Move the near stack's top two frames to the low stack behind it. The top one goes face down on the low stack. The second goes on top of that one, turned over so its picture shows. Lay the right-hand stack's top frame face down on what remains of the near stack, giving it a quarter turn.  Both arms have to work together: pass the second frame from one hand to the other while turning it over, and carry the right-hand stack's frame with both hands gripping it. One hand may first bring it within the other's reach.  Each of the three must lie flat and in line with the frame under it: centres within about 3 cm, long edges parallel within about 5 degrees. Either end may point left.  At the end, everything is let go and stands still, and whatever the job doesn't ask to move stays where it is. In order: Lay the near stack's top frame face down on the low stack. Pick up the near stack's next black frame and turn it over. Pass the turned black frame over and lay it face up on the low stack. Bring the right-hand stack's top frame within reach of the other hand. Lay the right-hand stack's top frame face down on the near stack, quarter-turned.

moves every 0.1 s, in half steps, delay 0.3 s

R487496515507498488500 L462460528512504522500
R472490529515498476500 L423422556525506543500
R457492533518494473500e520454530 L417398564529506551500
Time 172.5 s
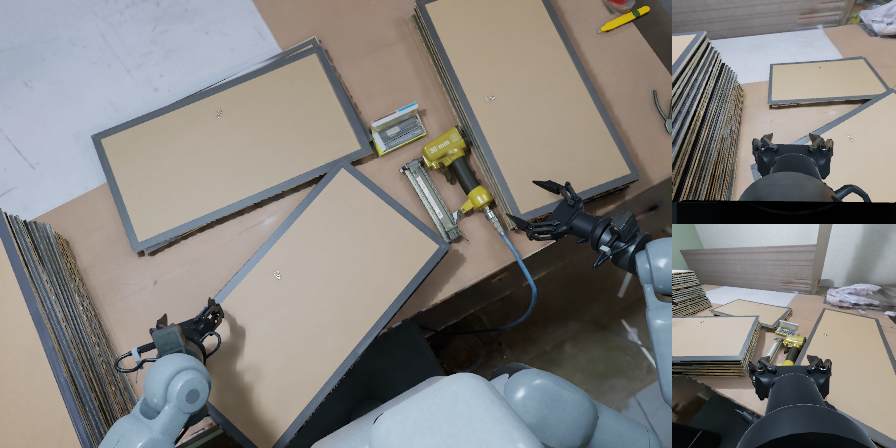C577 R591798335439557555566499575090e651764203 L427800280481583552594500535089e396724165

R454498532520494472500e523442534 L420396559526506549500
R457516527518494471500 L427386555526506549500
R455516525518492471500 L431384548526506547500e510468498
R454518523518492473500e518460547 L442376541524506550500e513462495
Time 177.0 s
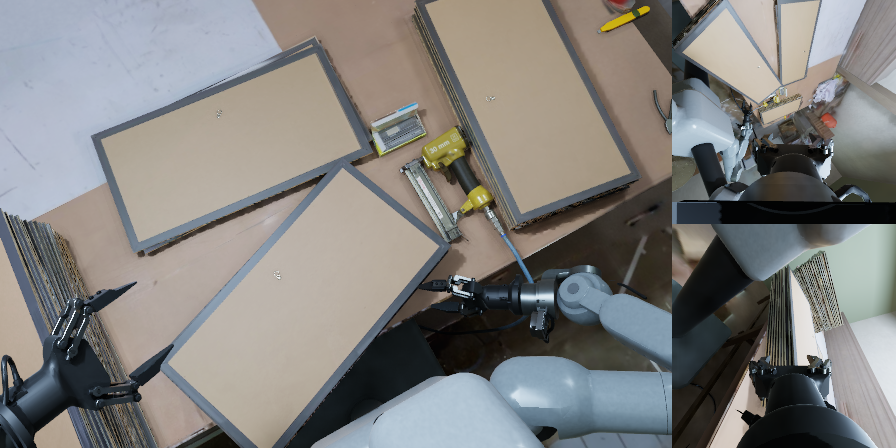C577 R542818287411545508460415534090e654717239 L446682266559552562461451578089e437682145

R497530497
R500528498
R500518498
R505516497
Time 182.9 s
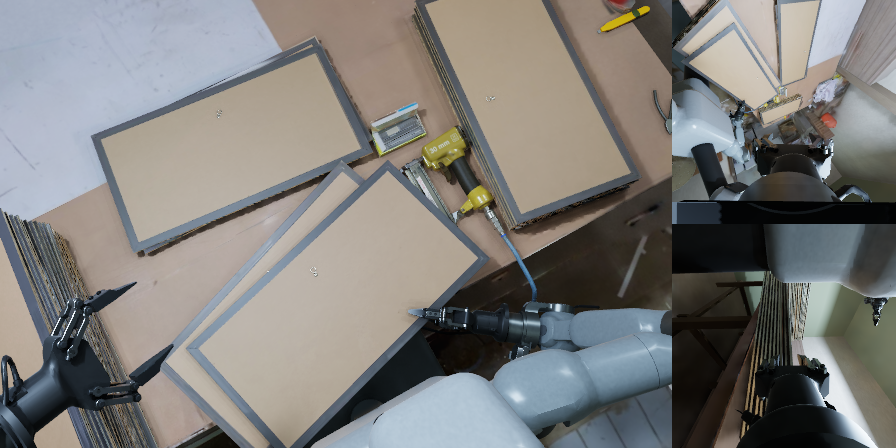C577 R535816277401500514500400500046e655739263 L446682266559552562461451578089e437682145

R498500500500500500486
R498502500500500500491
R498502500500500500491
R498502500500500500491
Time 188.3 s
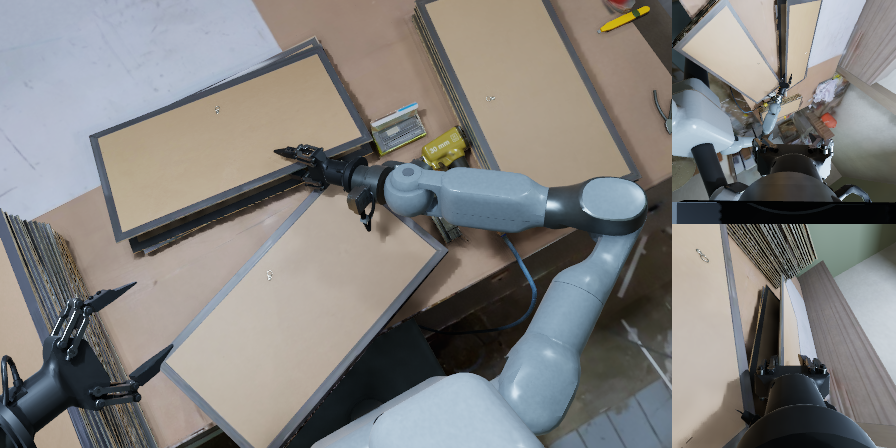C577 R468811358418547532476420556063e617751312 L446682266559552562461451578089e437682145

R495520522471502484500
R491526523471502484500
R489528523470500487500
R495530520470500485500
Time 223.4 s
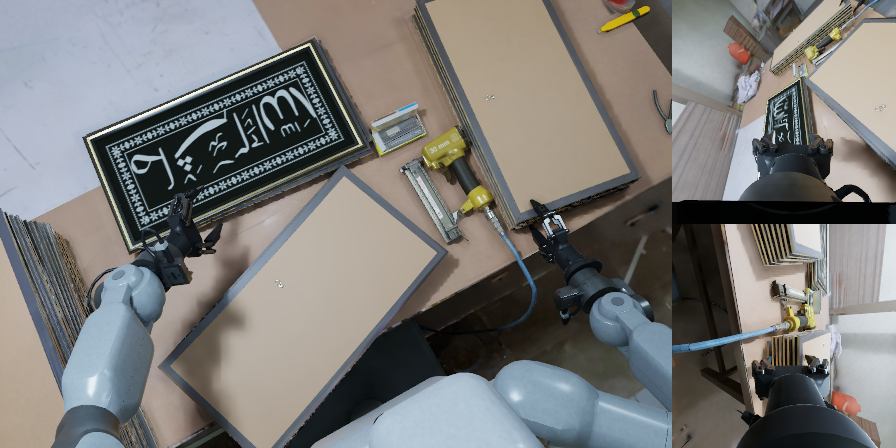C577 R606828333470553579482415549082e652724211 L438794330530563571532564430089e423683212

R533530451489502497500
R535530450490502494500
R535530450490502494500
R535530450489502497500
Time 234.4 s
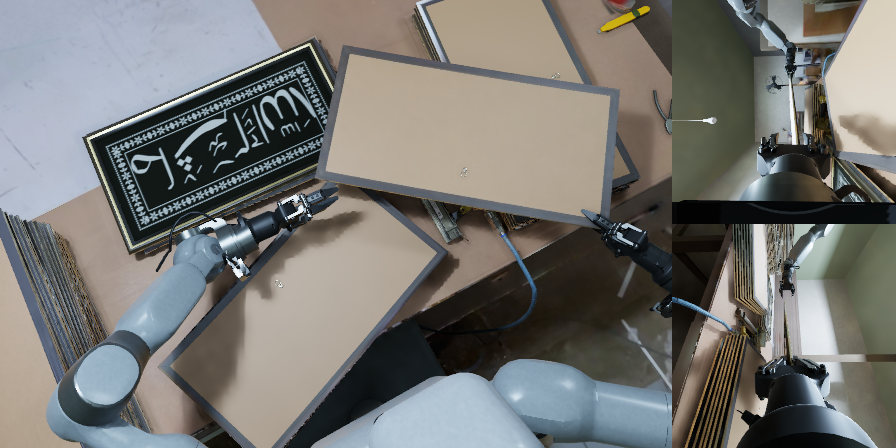C577 R618788323420500560500400500010e655722223 L500787333591500542500600500061e411724239

R495480505503500505491 L563510522
R495480505503500505491 L562504526
R495480505505502505491 L559502529
R495480505505502505491 L533500519
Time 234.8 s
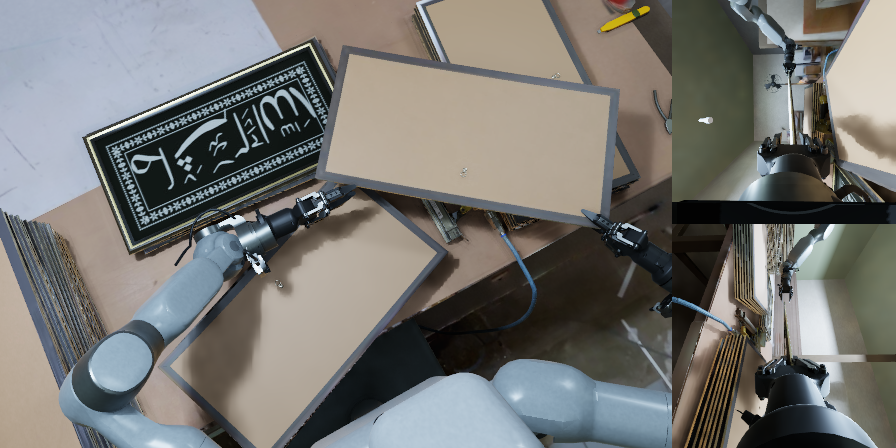C577 R618788323420501560499400500010e655722223 L512790336590500543500600499045e416726245

R497480505504500507491 L508500506
R497480505504500507491 L495502505
R497480505503500505491 L497502503
R495478503505500505491 L497502503
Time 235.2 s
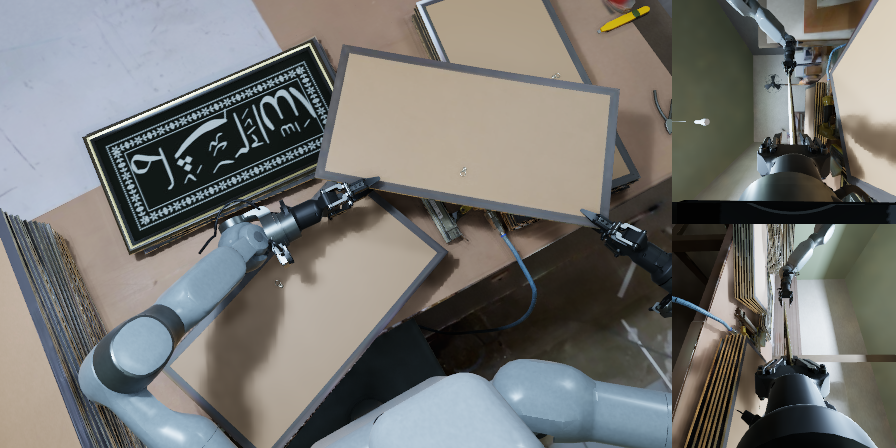C577 R618788324420500560499400500010e655722223 L520790340590500543500600499045e420727250

R495478503505500505491 L497502503
R495478505505500505491 L497502503
R495478505503500505491 L497502503
R495478505503500505491
R495480505503500505491
R495480503506502507491
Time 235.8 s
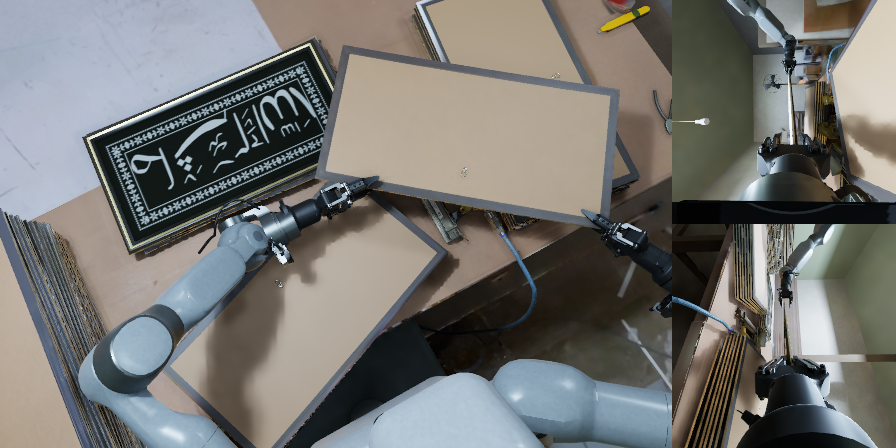C577 R618788324420501560499400500011e655722223 L520790340590500543500600499045e420727250

R495480503506502507491
R497480505503500505491
R497478505503500505491
R497478505505500505491
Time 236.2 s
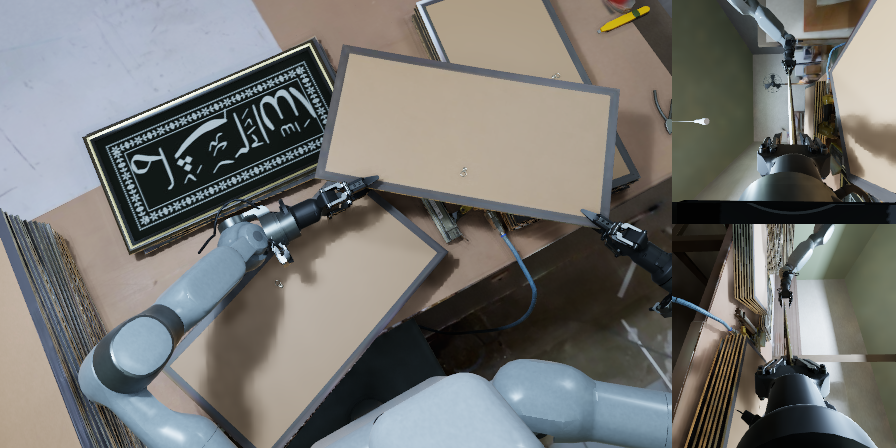C577 R617788323420500560500400500011e655722223 L520790340590500543500600499045e420727250

R497480505505500505491
R497480505505500505491 L500500500498500500460
R497478505503500505491 L502500500498500500460
R495478505503500505491 L504498499500500500467
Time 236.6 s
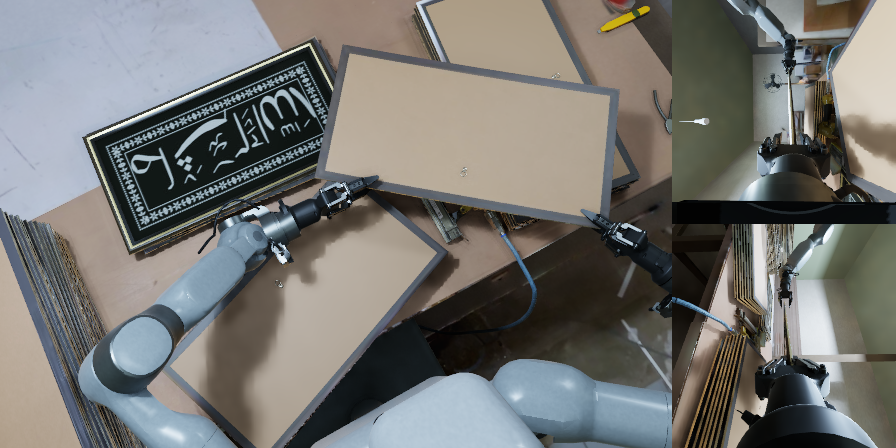C577 R618788323420500560500400500011e655722223 L520790340590500543500600499045e420727250

R495480505505500505491 L504496499502502500486e488516493
R495480505505502505491 L504498499502502500491e488516493
R495482505503502505491 L504498499500500500491
R497482503503500505491 L504498499500500500491
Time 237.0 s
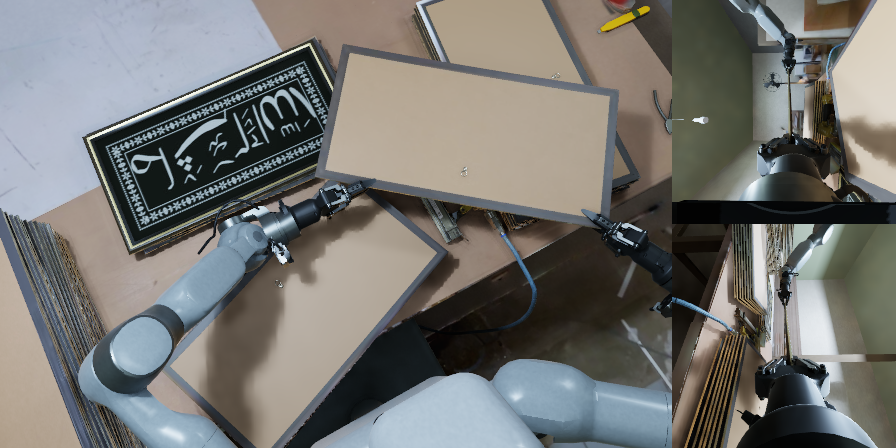C577 R618788324420500560500400500010e655722223 L520790340590501544500600498010e420727250

R497480503505500505491 L505498497
R497480505505500505491 L505496497
R497480505503500505491 L503498497
R497480505503500505491 L503498497
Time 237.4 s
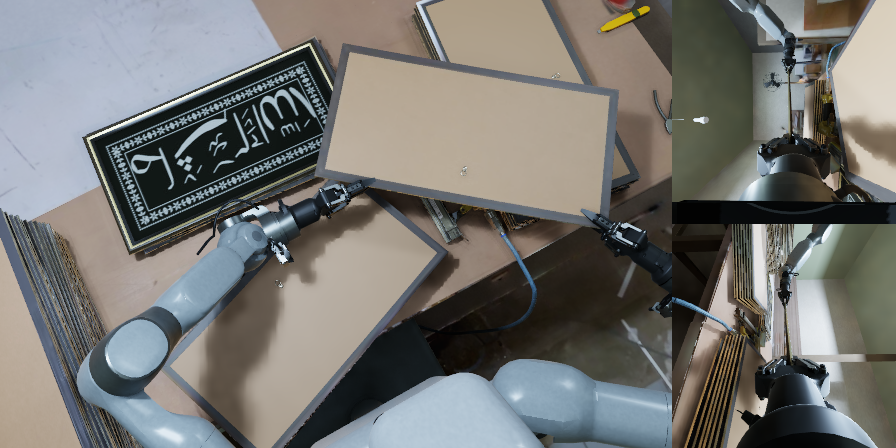C577 R618788324420500560500400500010e655722223 L520790341590501544500600498010e419729249

R497480505503500505491 L503498497
R497480505505500505491 L503498497
R497480505505500505491 L503498497
R495484503 L503498497
R495484503 L503500497
R495484503
R495484503
R495484503
R497486503
R497488503 L503502497
R497492503 L503502497
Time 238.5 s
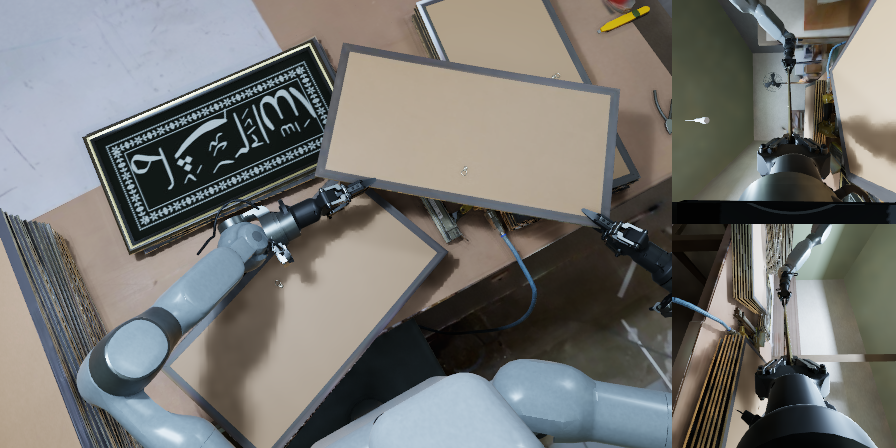C577 R618787324420499560500400499011e655722223 L520790341590500544500600499010e418729249

R497492503 L503502497
R497492503 L503502497
R497494503 L503502497
R498494500 L503502497
R498494500 L503502497
R498496500 L503502497
R498496500 L503502497
R498496500 L503502497
R498496500 L503502497
R498496500 L503502497
R498496500 L503502497
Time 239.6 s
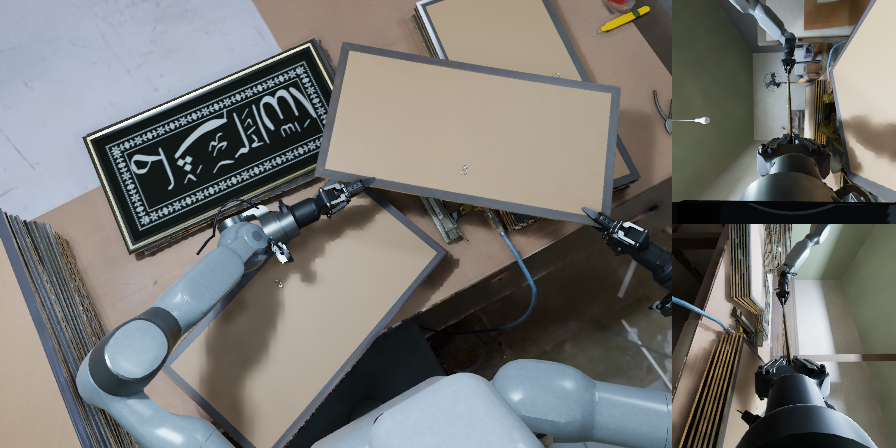C577 R618786324420498560501400498012e654722222 L520789341590500544500600499010e417729248

R498496500 L503502497
R498496500 L503502497
R468520471500504498490 L474516479500504500490
R440546439499506496490 L445528460502508501491
R423552422500506498490 L431538455502510500490
R423544422500508500490 L433534461504508499490
R421536422500510500490 L430530468504508499490
R419530423498510500490e475516415 L431526470501508498490
R418522423495508503490e468510411 L428514468498508499490
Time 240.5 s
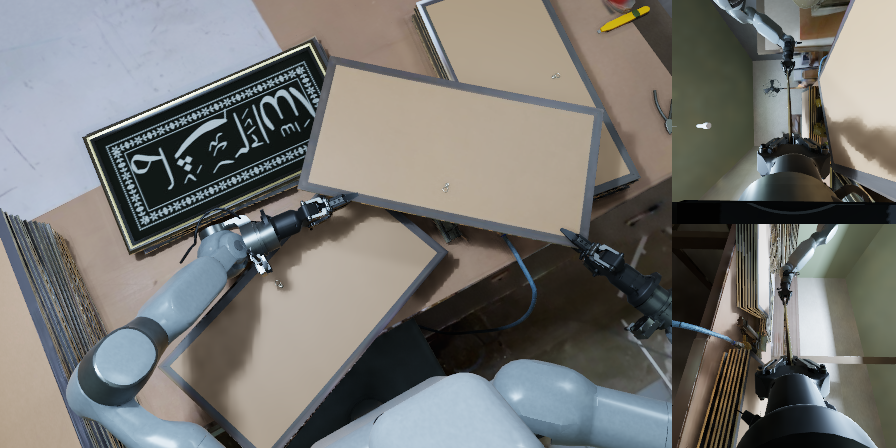C577 R605794311423498564499400496011e652721214 L508796332593500538499600502010e413732244

R415512422495510503490 L426504465494508501490
R421490429487504507490 L427478454491502504491e484444461
R429472437482498509490 L430458443485496508491e484412442
R449456459479488507490 L442440432483488508491
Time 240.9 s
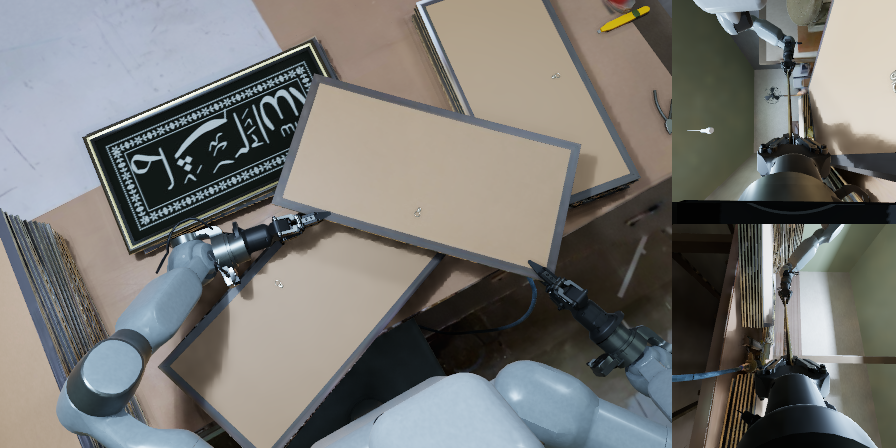C577 R589798297428498570499400497011e647720202 L494800324595501531499600500010e408731237

R462448478479480507490 L452434429483480506491
R469446493483476504490e478428538 L459428426485476506490
R471450499483474504490e483434549 L462426427485476506490e514392379
R470458505485470506490 L465428424487474505490e531392373
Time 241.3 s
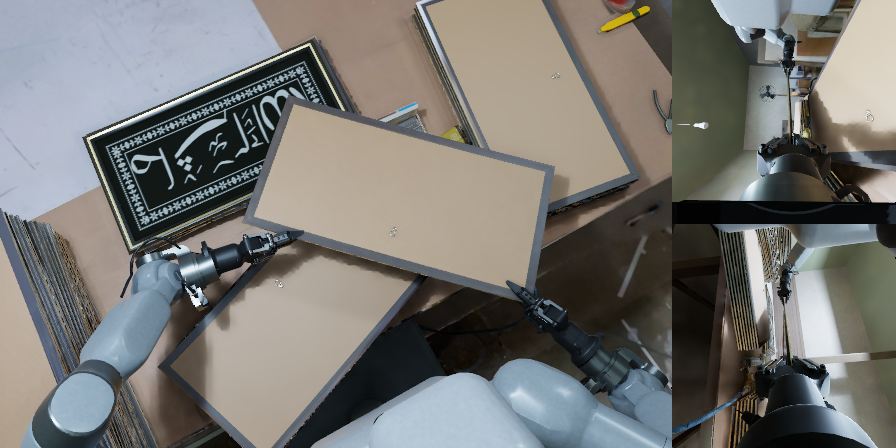C577 R579790289424502565506401510012e642709200 L482790311592510537494599487010e406714221

R469468508487468507490 L466432420489472507490
R460482514492468508490 L465438416496470509490
R453488520496466509490e534506607 L463440416500468510490
R438492525504466509490e541520618 L455446416506466509490
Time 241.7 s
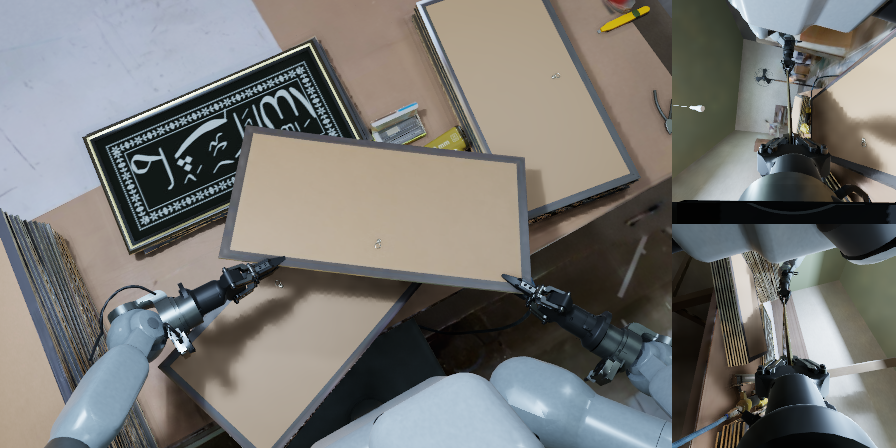C577 R573780291413504549508403521012e641700211 L475776295583520552492597475010e410695194

R426494526508466508490 L447450418514468509490
R421484515512468505490 L449454416517470504490
R423472506515472504490 L452456413517472502490e604480386
R431466488515476501490e503500545 L458460411516474500490e612480409
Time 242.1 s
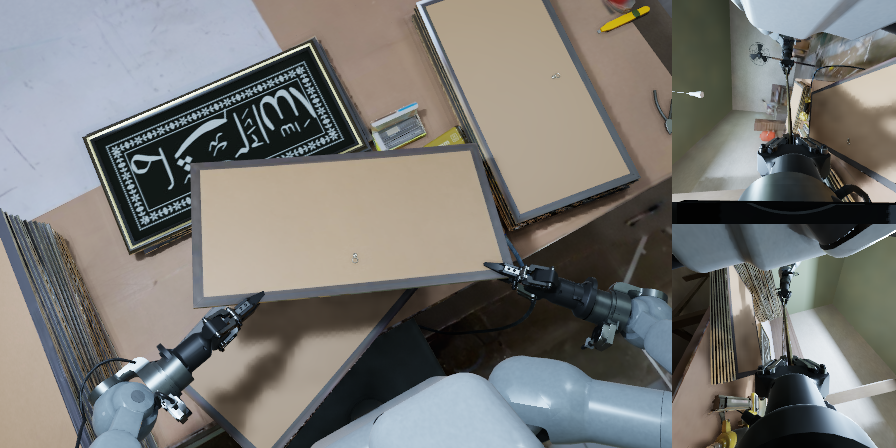C577 R564776296405498531509403521012e646702226 L467767280570524568490597476010e421684166

R438464474512478499490e490480535 L463466408516476498490
R445472462509478496490 L470480402513478495490
R448478455507480496490 L473488399511480495490e595492458
R454486454509480494490 L480504400511480493490e575498471
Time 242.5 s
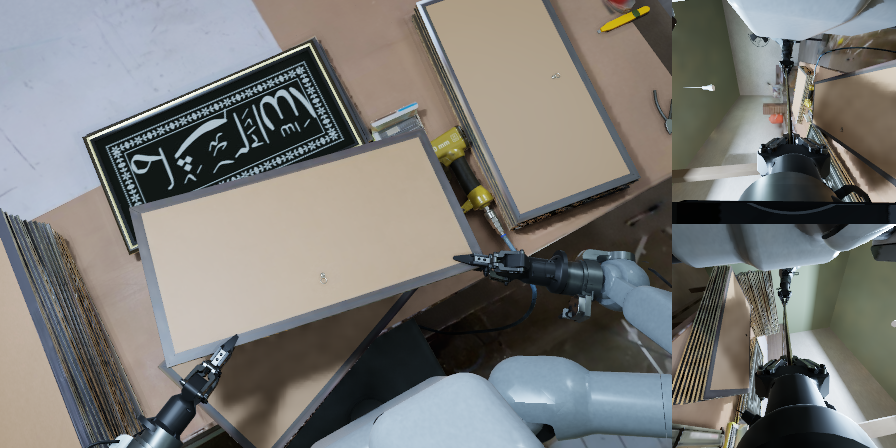C577 R548768295401492510509401511012e649706235 L457759258554517583491599486010e444680142

R460490454510480489490e480466517 L487518402512478489490
R475498463511480487490e473456523 L501540413513478485490
R485508471508480484490 L512558423515478484490
R496522484508482482490 L524574445512480483490
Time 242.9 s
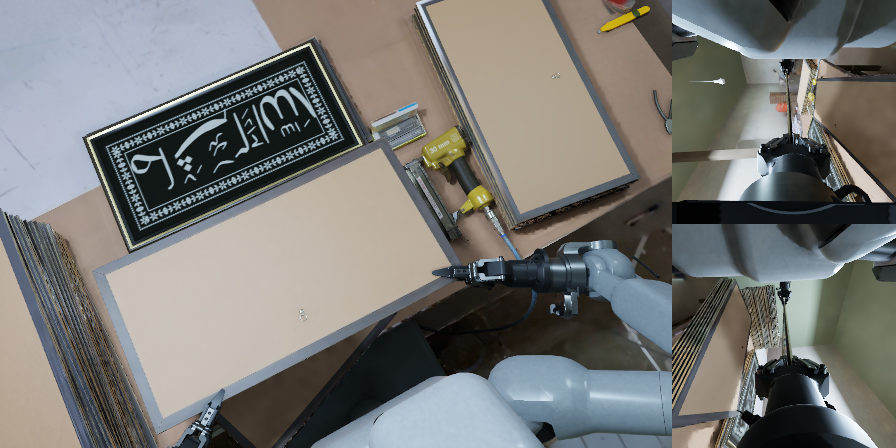C577 R539764288400495498505400506012e648704237 L453760240544510589495599491010e459681133

R505532495510484481490e479474534 L530584462512484481490
R512542505508486484490e478474553 L537590476510486481490e416608451
R517550512504486483490 L544592485508486482490e415622457
R518554522504486485490 L548590494506484484490
